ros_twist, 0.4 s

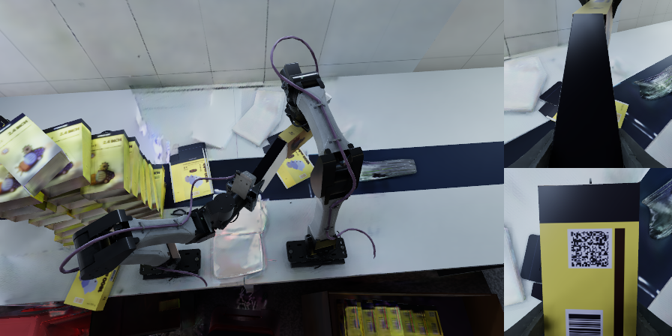R 386 -243 246, 22 -34 -91, -80 -60 3, 44. L 205 -57 203, 73 -66 -18, -66 -75 7, 37. Camera -145 -22 968, 46 -3 -89, -8 -100 -1

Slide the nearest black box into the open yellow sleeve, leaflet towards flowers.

right_twist: {linear: {x: -0.002, y: 0.001, z: -0.001}, angular: {x: -0.01, y: 0.00, z: 0.00}}
right_gripper: {position: 0.033}
left_twist: {linear: {x: 0.000, y: 0.000, z: 0.001}, angular: {x: 0.00, y: 0.00, z: 0.00}}
left_gripper: {position: 0.025}
